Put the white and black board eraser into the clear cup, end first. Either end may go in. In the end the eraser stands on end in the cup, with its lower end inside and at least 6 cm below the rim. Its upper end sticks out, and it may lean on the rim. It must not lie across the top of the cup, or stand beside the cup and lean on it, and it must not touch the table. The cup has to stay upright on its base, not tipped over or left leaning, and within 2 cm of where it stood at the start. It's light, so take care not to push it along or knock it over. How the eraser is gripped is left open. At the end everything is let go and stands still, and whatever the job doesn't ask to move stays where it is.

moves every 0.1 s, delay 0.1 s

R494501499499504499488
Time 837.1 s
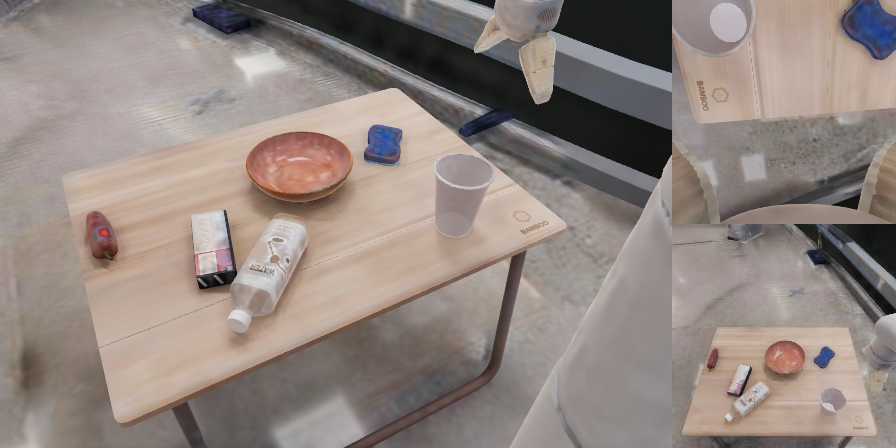C542 R571604454501599515542513410153e623507374

R489501497499508499488
R472503494498515498481
R462504491496522497487
R448506490496523496481
R445508490496524496487
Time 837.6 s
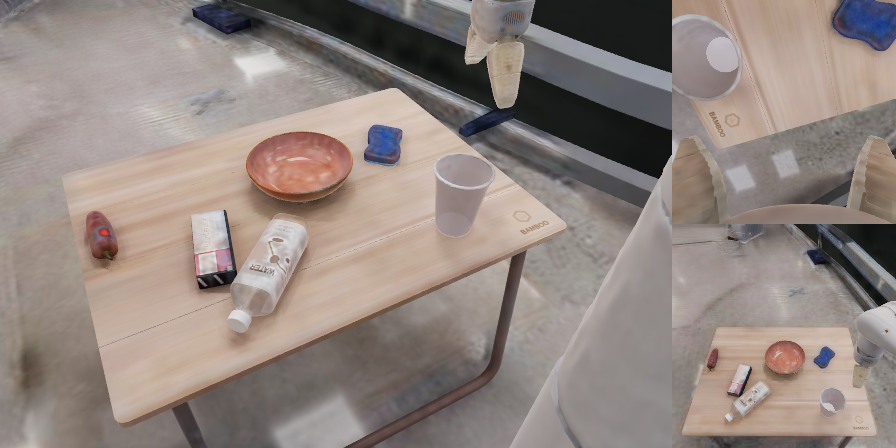C542 R560605450508599509515508402127e616507379

R440510489496522496481
R439510489496522497487
R437512488496522497493e446504527
R436513488496521497500e443504525
R435512489496520496500
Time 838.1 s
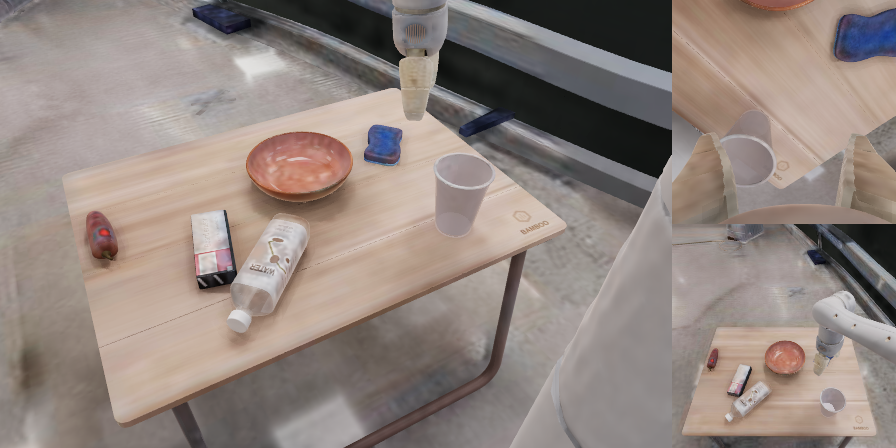C542 R531610444515599497471501404106e594510393

R434513488496520497500
R434515487496519497500
R434516486496518497500e439511515
R434517486497518497500e437511511
R434517488498518496500
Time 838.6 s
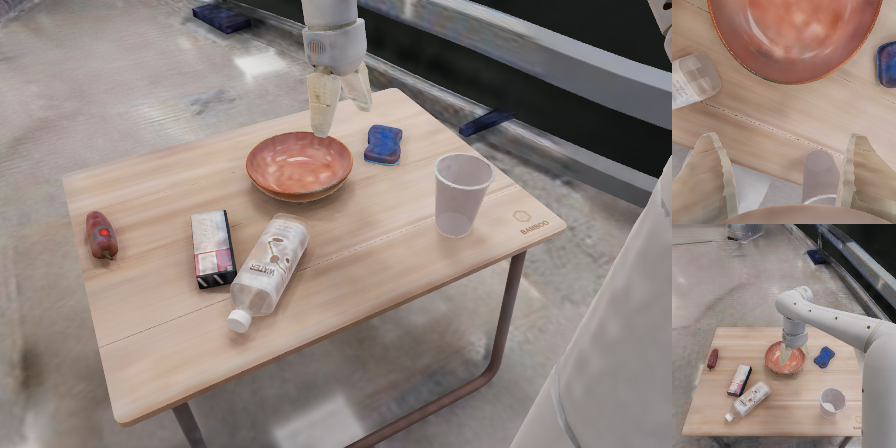C542 R499616437516597484438498422106e566517403

R435519486497518497500
R435521485496517497500
R437523484496517497500e440522501
R437525484497518497500e440522497
R439528485498518497500
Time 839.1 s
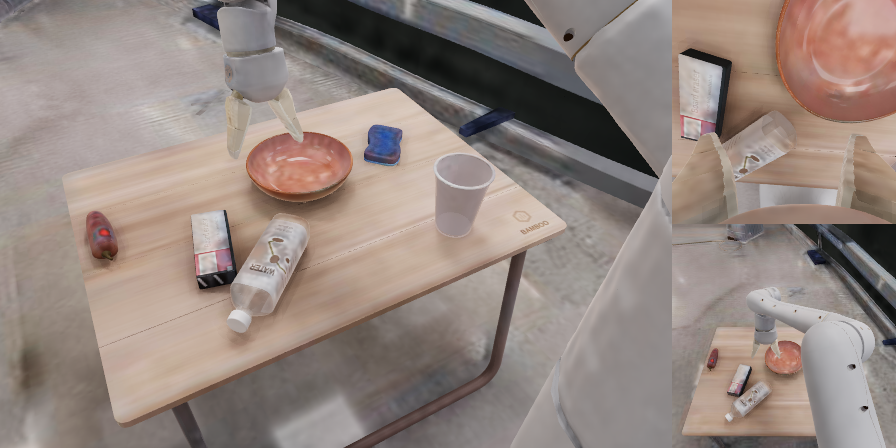C542 R467625430514595473415498448106e539528406

R441532482497518497500
R455534482497515497500
R466534484498512498500
R483526490499507499500
R493519493e487503496
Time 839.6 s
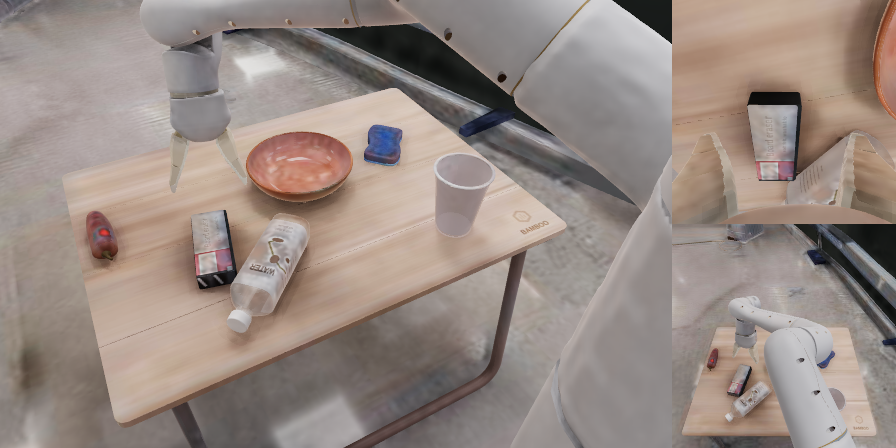C542 R444639422509594466404500473106e519540405

R499509497e492497496
R501503499
hold
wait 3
R499506497
R500511495
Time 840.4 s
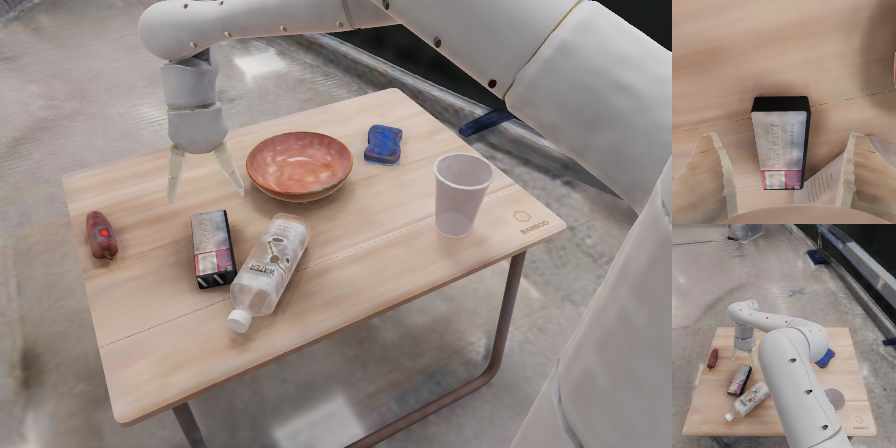C542 R443643421509594466403500474106e516541404

R501519492
R501525490
R502524490499500499489
R502520491500500499489
R501514494500500500481
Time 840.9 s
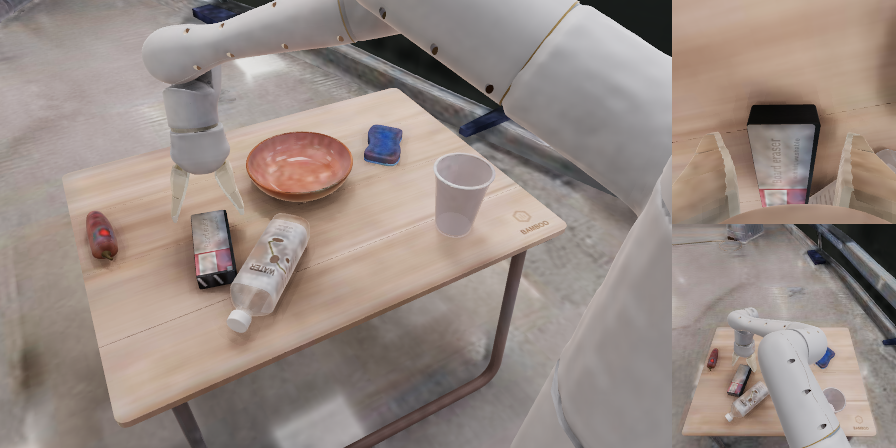C542 R443652418509594466403500474098e515544404

R501509495499499500486
R501505498499500500460e496499498
R501503499500500500462e496498498
R501501501501500499476
R501501500500500499480
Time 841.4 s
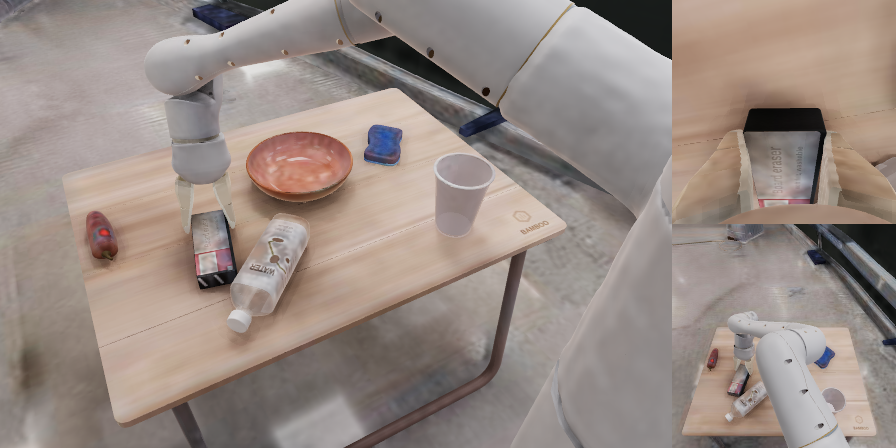C542 R443655416509594466403500474066e514544404

R501501500500500500480
R501501500500500500481
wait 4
R500494500
R500486500500499501490
R496466499502496505490
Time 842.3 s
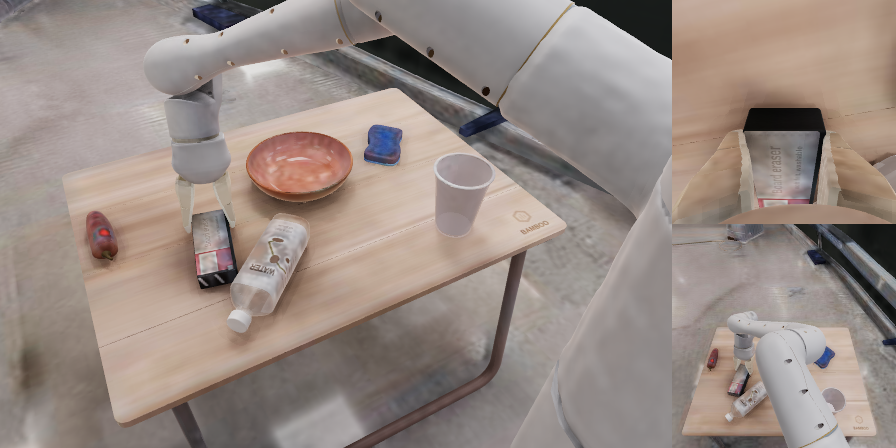C542 R444654416509593466404500474064e515542403

R492449499504494508490
R490437499506491513490
R490434497507488516490
R496431498507487516490
R500431498508487516490
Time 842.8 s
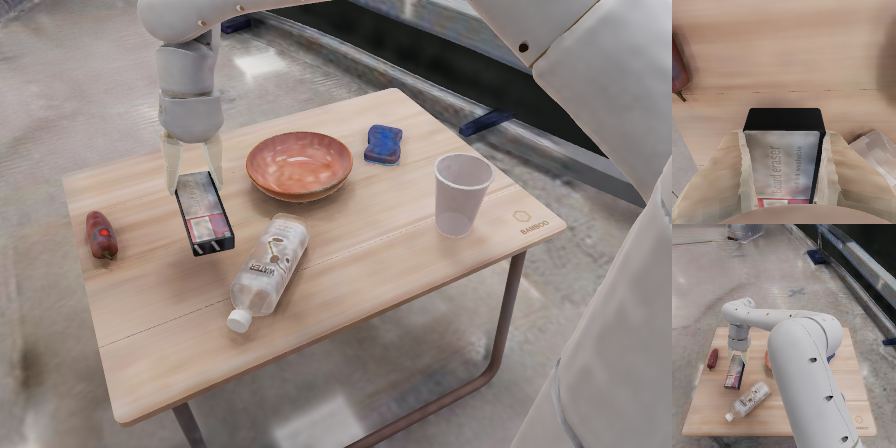C542 R441630415497597474410486458064e527525401

R507433499508487517490
R512435498508486518490
R520439500508486519490
R526442501509486519490
R535449502509487518490
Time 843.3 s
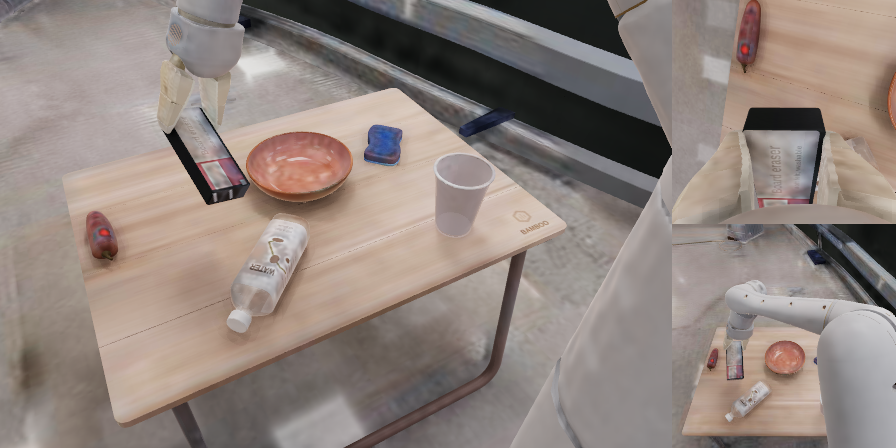C542 R446600414472595484433468433064e553506395

R539453502508487518490
R544461504507488517490
R547465505507489517490
R550472505507489516490
R552476506507490515490
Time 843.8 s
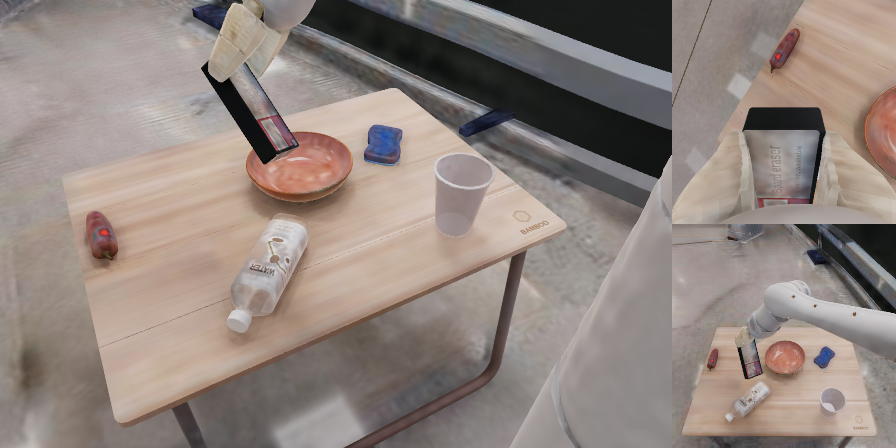C542 R466581414448584486464463414064e586499386

R553481507506490514490
R555485507506490514490
R557490507505491514490
R559493508505491514490
R561497509505491514490
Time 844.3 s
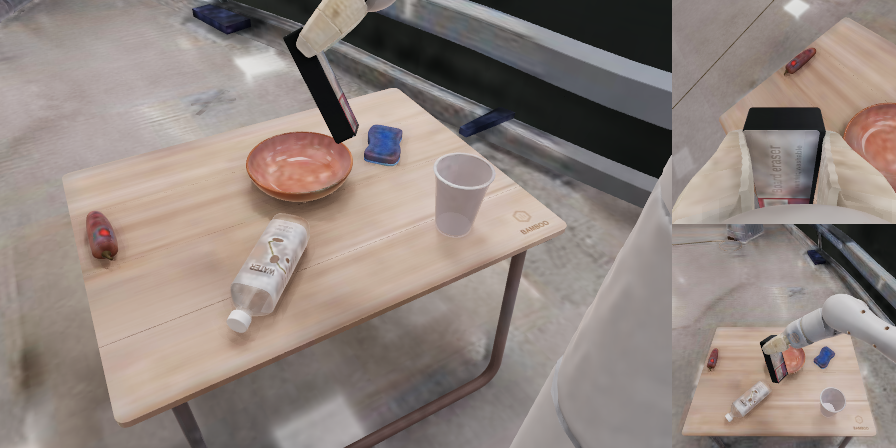C542 R492574416431570482493469405064e615506377

R561498510505491514490
R561503510504491514490
R560505510504491514490
R560510510505491514490
R559512511505491514490
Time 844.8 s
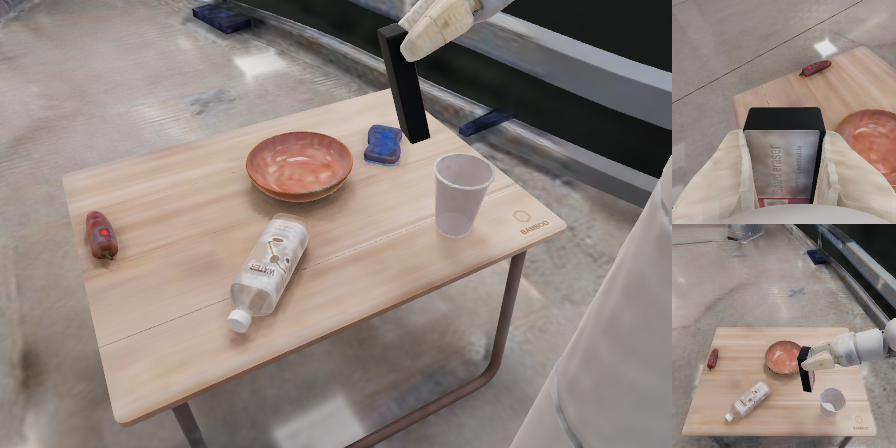C542 R522576420421555473519481404064e637523370

R556518509505491514490
R552522508505491514490
R541523506503492512490
R530523505503494511490
R517518502502496507490
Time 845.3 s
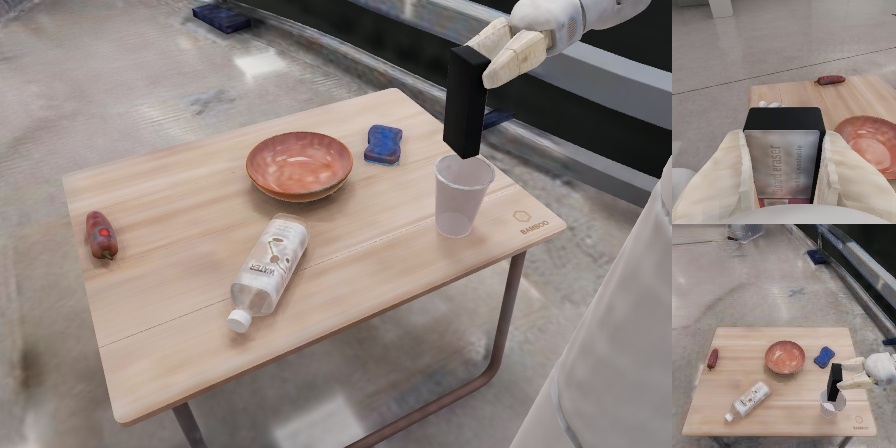C542 R546586423416539463539496408064e648542369

R510512501501498504490
R504504501
R502501501
hold
hold
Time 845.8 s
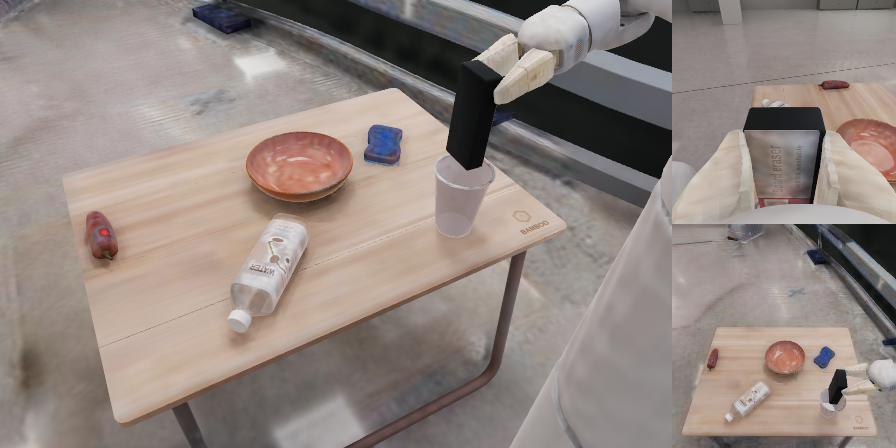C542 R550591423415536461542500409064e649548370

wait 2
R501504502
R502508502
R502519502
R502527502
R501532501
R499533500e498510508
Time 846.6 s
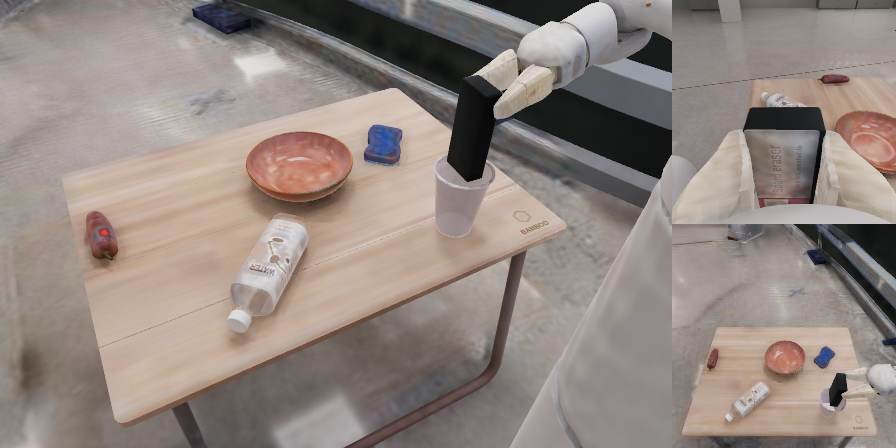C542 R551599424415536461542500409064e650552371

R498532500e497509508
R498531499
R498528499
R498525500
R499521500
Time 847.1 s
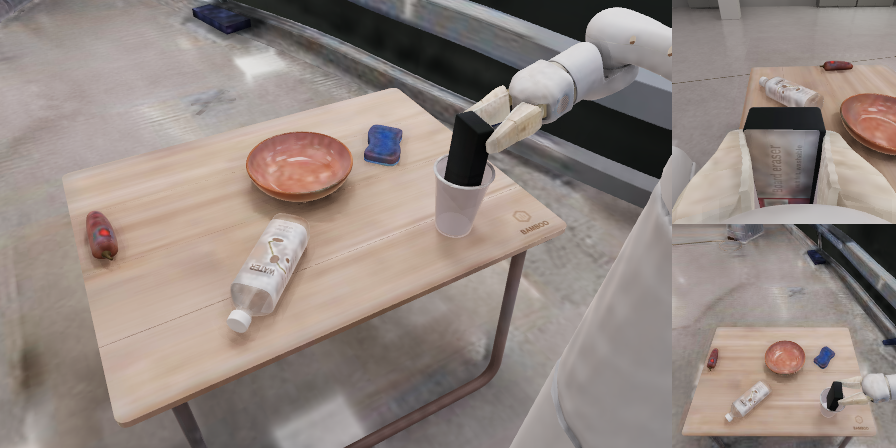C542 R551613424415536461542500409064e650558373

R499518500
R499514501
R498512501
R498508500
R498505500e497497504
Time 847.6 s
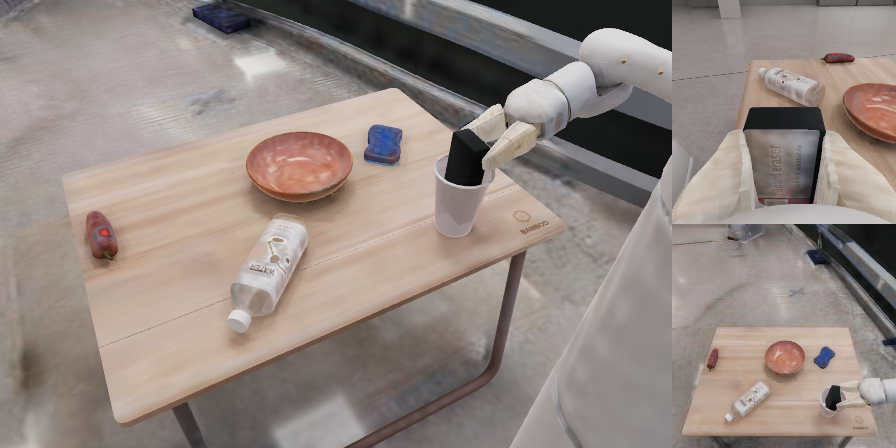C542 R551621424415535461542500409064e649562375

R499503500e497496504
hold
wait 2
R498499500
hold
R499499500499500499517
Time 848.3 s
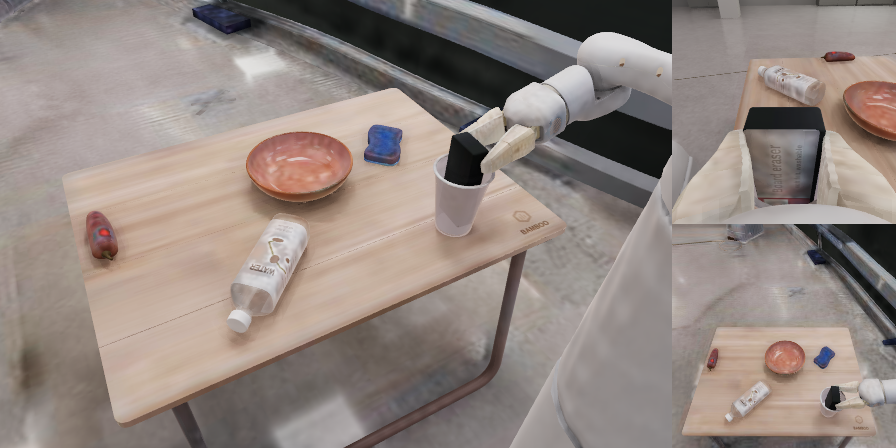C542 R551622424415535461542500409064e649562375

R500500500499500499517
R500500500500500500513
hold
hold
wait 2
R504497502500500500525
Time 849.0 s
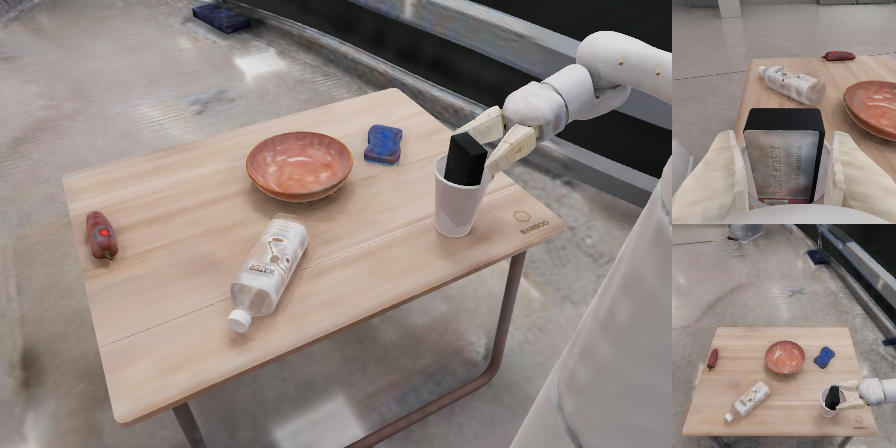C542 R551622424415536461542500409080e649561376

R508493504500500500525
R518483509500500500514
R525474512
R527468514
R526464514
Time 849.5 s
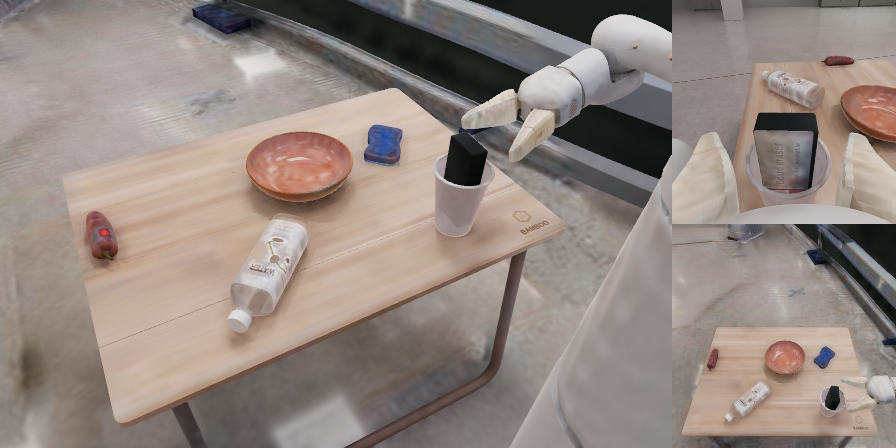C542 R558614427415535460543499410104e649558375

R519472510e498477498
R512482507e497480500
R505493503
R501497501
hold
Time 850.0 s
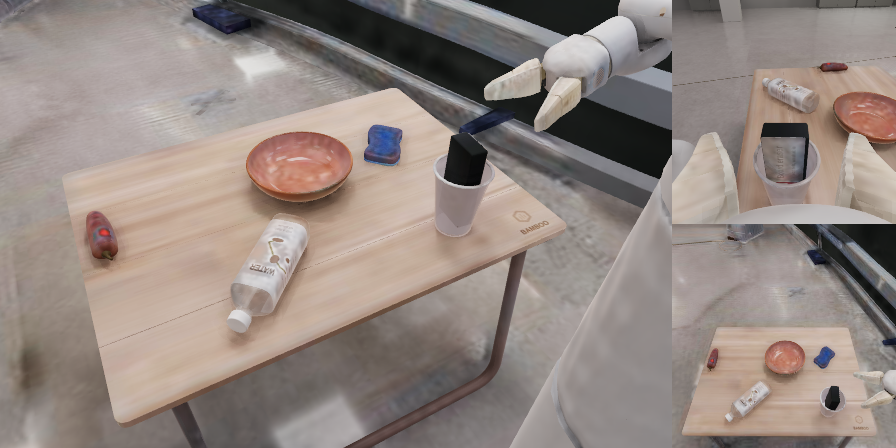C542 R564604430415535460542499409104e648551374

hold
hold
hold
hold
hold
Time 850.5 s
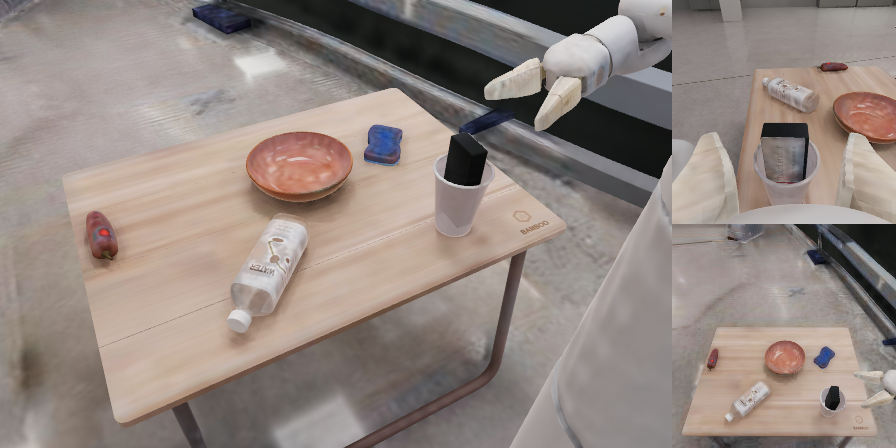C542 R564604430415536460542499409104e648550374

hold
hold
hold
hold
hold
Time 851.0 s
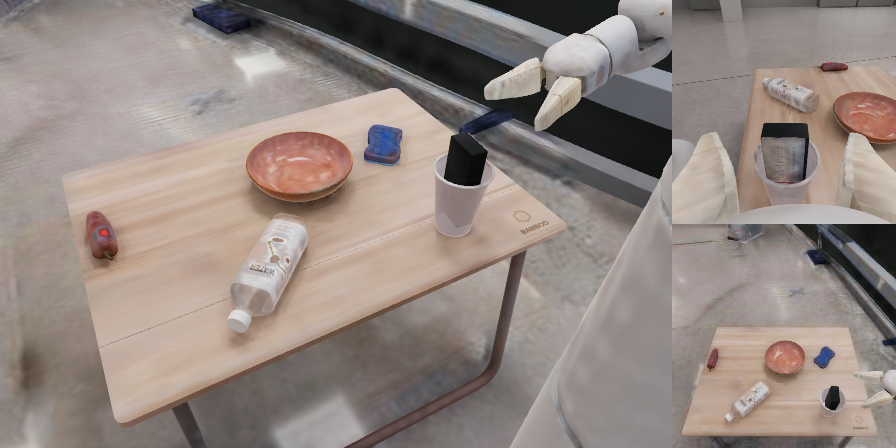C542 R564604430415536460542499409104e648550374

hold
hold
hold
hold
hold
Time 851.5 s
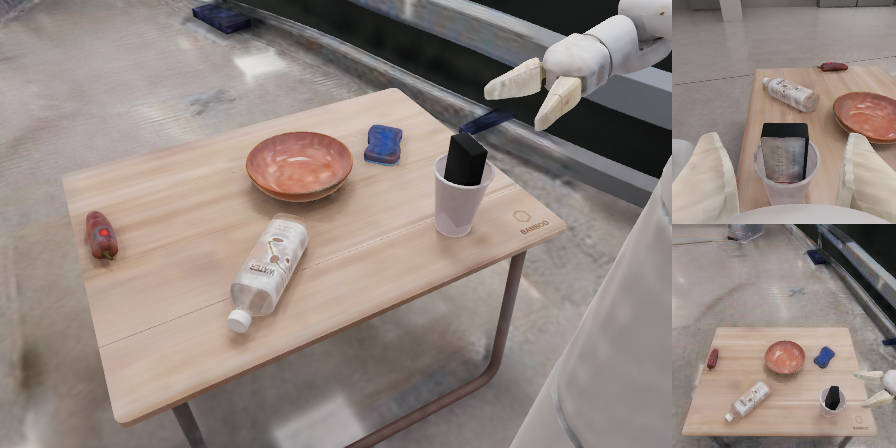C542 R564604430415536460542499409104e648550374

done
